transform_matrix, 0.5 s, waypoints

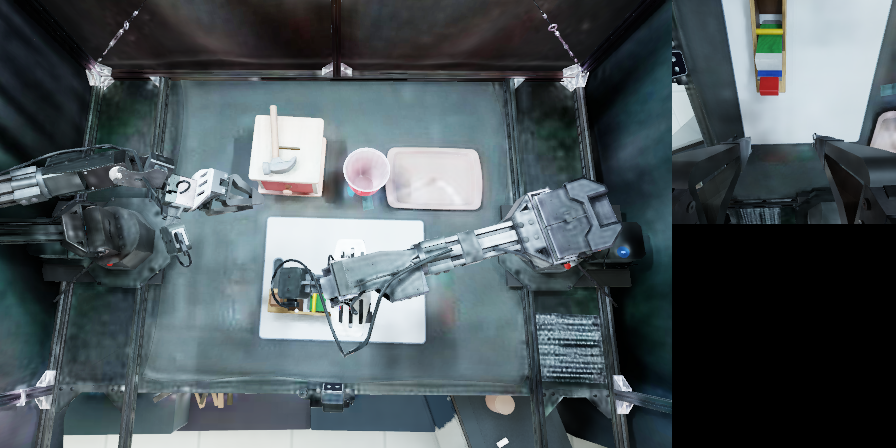R -118 -50 201, 0 -14 -99, 100 -5 1, 51. L 33 144 236, -12 -78 -61, -1 -61 79, 36. Camera -176 -12 974, 23 1 -97, 1 -100 -1
right matrix: 0.049 0.999 0.000 -0.118 0.989 -0.048 -0.138 -0.050 -0.138 0.006 -0.990 0.201; gripper: 0.051
left matrix: 0.992 -0.013 -0.124 0.033 -0.106 -0.612 -0.783 0.144 -0.066 0.790 -0.609 0.236; gripper: 0.036

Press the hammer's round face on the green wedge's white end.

right matrix: 0.058 0.998 -0.004 -0.100 0.990 -0.058 -0.132 -0.109 -0.132 0.004 -0.991 0.248; gripper: 0.052
left matrix: 0.992 0.071 -0.104 0.088 -0.016 -0.750 -0.662 0.137 -0.125 0.658 -0.742 0.226; gripper: 0.037
